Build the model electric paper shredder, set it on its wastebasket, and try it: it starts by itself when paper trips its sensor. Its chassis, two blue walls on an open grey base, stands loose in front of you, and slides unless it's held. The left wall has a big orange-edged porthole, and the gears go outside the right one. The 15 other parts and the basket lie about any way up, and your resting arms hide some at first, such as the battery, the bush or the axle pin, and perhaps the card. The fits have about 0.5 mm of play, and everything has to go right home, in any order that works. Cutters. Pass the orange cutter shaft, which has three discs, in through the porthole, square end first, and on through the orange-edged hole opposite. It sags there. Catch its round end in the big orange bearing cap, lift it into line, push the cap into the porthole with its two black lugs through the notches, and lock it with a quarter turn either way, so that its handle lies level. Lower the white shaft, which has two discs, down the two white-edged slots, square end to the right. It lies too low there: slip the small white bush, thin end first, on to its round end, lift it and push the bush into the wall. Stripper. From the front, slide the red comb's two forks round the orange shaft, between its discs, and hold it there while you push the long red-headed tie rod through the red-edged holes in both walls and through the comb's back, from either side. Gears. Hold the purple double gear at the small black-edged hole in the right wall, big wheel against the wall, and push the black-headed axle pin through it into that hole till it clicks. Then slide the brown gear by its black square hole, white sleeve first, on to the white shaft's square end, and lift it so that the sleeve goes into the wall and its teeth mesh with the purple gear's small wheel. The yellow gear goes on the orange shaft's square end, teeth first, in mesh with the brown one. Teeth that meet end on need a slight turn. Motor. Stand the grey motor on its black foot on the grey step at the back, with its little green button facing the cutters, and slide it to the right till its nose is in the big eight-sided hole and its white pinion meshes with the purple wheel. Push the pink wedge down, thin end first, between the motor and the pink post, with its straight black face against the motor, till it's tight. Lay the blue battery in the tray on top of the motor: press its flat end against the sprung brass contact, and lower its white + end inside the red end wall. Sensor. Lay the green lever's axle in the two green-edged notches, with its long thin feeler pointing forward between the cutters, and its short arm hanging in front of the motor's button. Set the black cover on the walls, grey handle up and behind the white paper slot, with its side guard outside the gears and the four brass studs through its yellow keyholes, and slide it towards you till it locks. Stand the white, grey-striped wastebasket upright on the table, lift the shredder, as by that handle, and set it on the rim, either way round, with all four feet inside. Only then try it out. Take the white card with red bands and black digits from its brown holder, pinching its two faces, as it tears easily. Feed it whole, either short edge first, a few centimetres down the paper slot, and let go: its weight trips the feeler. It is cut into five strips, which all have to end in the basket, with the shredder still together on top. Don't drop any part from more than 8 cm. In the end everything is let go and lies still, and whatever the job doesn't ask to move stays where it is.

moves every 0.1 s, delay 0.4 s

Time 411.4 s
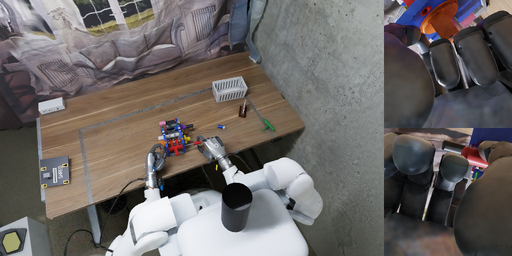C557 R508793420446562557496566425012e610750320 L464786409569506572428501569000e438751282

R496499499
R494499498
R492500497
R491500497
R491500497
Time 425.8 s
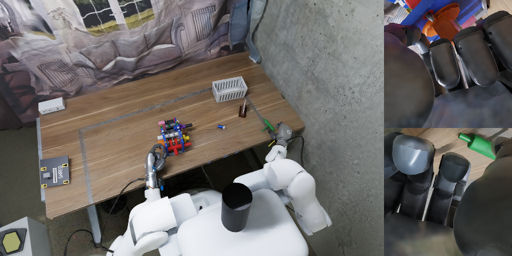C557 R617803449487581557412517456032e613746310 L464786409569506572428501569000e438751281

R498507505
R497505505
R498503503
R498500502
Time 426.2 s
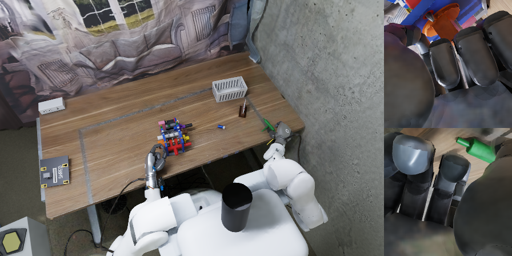C557 R617805451488582556411517457032e612747313 L464786409569506572428501569000e438751281

R499500501
hold
hold
R499499501500500500467
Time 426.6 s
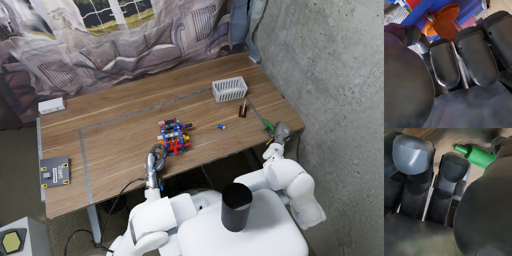C557 R616807452488582556411516456032e611748315 L464786409569506572428501569000e438751281

R499499500500500500467
R499500500500500500490
R500500500500500500490
R500500500500501499490
hold
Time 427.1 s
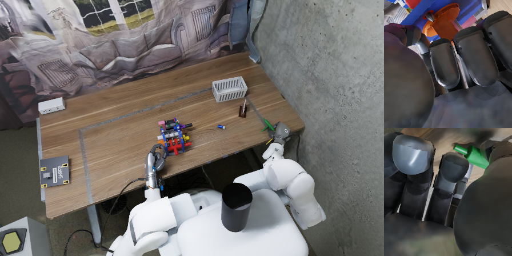C557 R616807453488582556411517456013e611748315 L464786409569506572428501569000e438751281

hold
hold
hold
R501488500 L500500500500500501540
R501476500 L500500500500500501540
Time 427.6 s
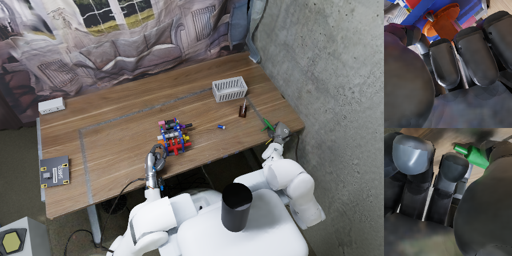C557 R616807453489582556411517457013e611748315 L464786409569506572428501569000e438751281

R489470500499494502490 L492499497500500501540
R478472499497489504490 L484498495499500501540
R481480497497491503490 L483499495499499501540
R478484497498492502490 L491497498495499504532e493492481
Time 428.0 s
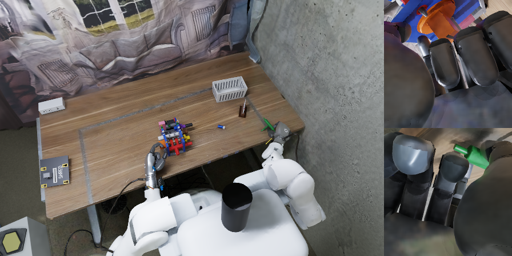C557 R616803452489582556411517457013e612747314 L463787409568507573427501569035e438751281

R471488496497490502490 L498494500491499506517e489488474
R465486497497489503490 L499489500490498507506
R478490498498493502490 L500493498494499505500
R478491498499493501490 L504492499494499505500
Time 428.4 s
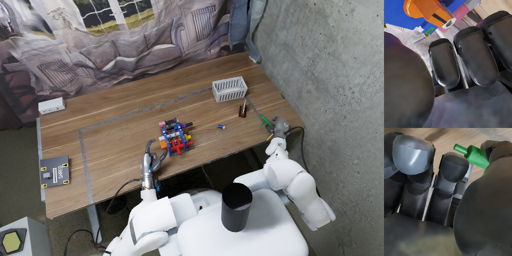C557 R608794452478583551417511446013e618743313 L459786408568511573427501568087e435749278

R472492497498492501490 L505493502490499506500
R463489497497490501490 L507486503490499507500
R476493498498493501490 L505489501495500505500
R477492499499493501490 L506490501494499505500
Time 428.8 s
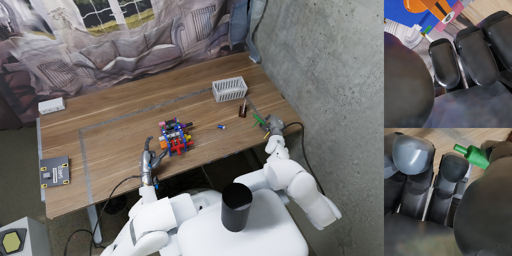C557 R597790451470584545423507436013e622740314 L458784409564525573425503566092e431745271

R471493497498492501490 L507492503491498506500
R462490497498490501490 L510483505491499507500
R475493498499494500490 L507488504494500504500
R476493499499494500490 L507486505494499504500
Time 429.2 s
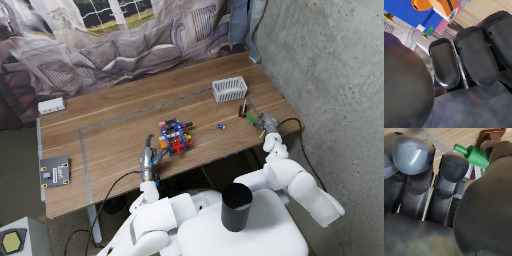C557 R587787450465585539430504428013e624738316 L460781410560538570423504564092e428741268

R470493497498492500490 L507486506492498506500
R462490497499490500490 L512478509491499507500
R476494499499494500490 L510483507495500504500
R476495498499495499490 L506488504
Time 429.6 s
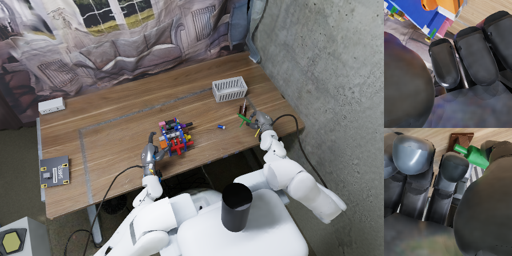C557 R576785449461586534438502422013e626737320 L462778412556551566422506562092e426740269

R470493498499493499490 L502498500
R459490497499491499490
R475494498499494499490
R474494498499494499490
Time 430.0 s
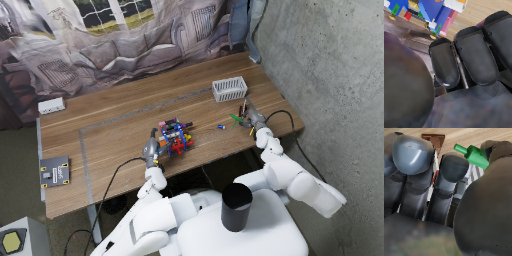C557 R565782448458586528445501416013e627736325 L465772414552559562421505561092e426741272

R469494498499493499490
R461491498500491499490
R475494498500494499490
R475494498499495498490e498497523
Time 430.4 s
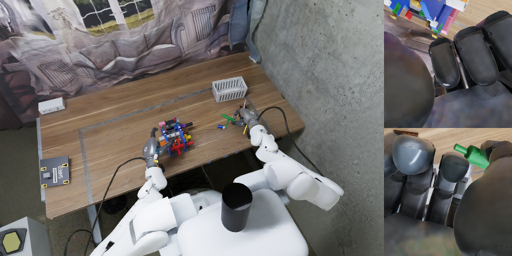C557 R554780447457587523453500412013e627736332 L465772414552559562421506561092e426741272

R470494497499494497490
R460491497500491498490
R474495498500494499490
R475495498500495498490
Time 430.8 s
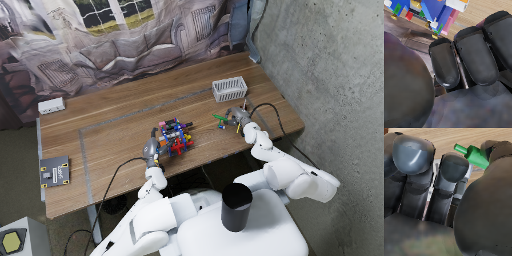C557 R543778447457589518461500408013e626736340 L465772414552559562421506561092e426741272

R470495498500494497490
R460492496500492497490
R474495498500495498490
R474495498500495498490
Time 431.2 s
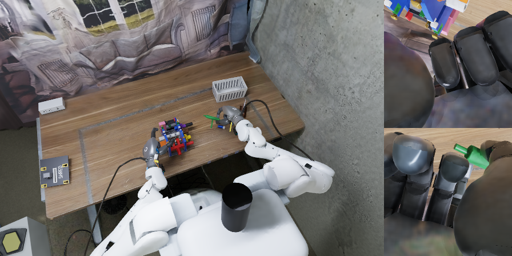C557 R532776446458590514469501405013e623736350 L465772414552559562421506561092e426741272

R470496498499494496490
R461494497500493496490
R474495499500495498490e482503518
R474497497500495497490
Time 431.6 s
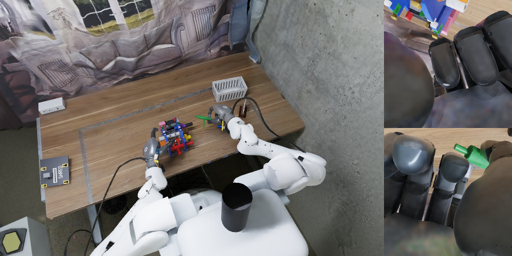C557 R520773445460591511476501403013e618736360 L465772414552559562421506561093e426741272

R470498497500495496490
R461495496500493496490
R475497498500496497490
R476497499501496496490e478502513
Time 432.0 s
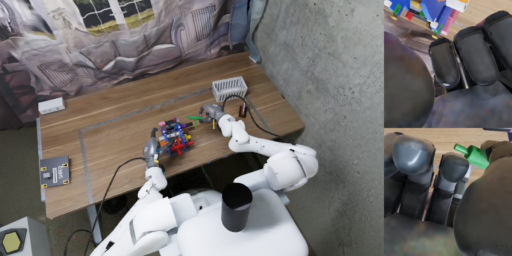C557 R509772444464593508483502401013e611736369 L465772414552559562421506561093e426741272

R469499498501495495490e471503515
R460499495500493495490
R476499498500496496490
R478498499501496496490
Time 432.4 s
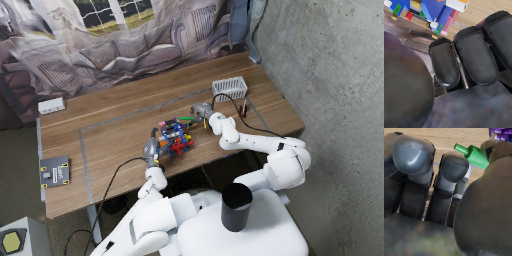C557 R498770444468595507490504401013e602735377 L465772414552559562421506561093e426741272

R475501499501496495490e474502507
R471500497501495495490e471505504
R484503498500498497490
R489504500500498497490
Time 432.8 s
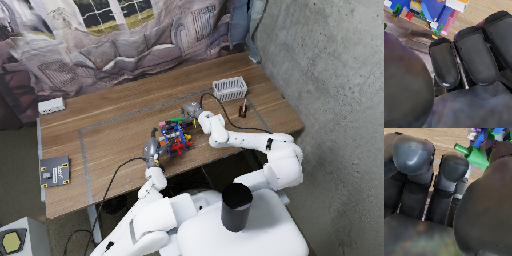C557 R487770442473596505497504400013e592735383 L465772414552559562421506561093e426741272

R488505500501498497490
R486504499501497497490e485505498
R489504498500498497490e487506496
R495504499
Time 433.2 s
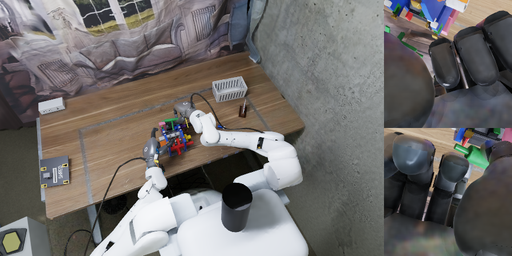C557 R478770442478597505502505400013e584736384 L465772414552559562421506561093e426741272

R499505501
R501507501
R500509500e499509490
R500509499e499510489
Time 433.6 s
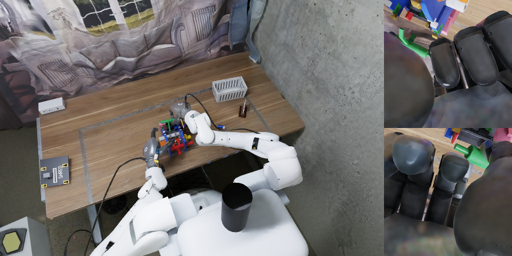C557 R474771441481598505505506400013e580737384 L465772414552559562421506561093e426741272

R501509499
R502506500
hold
hold
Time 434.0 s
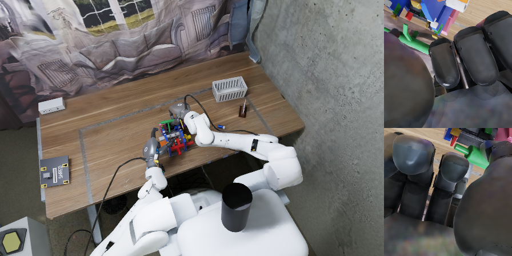C557 R474774441481598505505506400013e579739382 L465772414552559562421506561093e426741272

hold
R502502500499496500490
R503505500497493500490
R506503503497495500490
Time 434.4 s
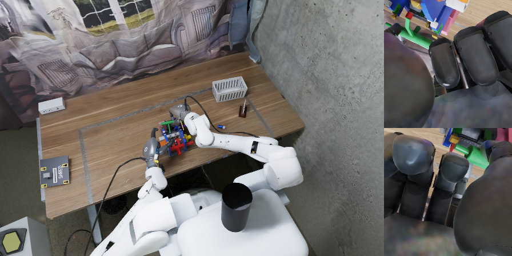C557 R474775441481598505504506400013e580740381 L465772414552559562421506561093e426741272

R506502503497495500490
R506504502497493500490
R506504502498494500490
R504501503
R502500502
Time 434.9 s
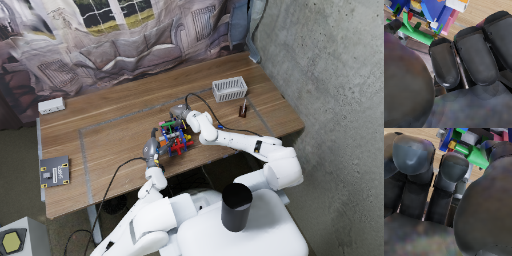C557 R475777441481598498514501401013e584739381 L465772414552559562421506561093e426741272

hold
hold
hold
R501502501499499499490
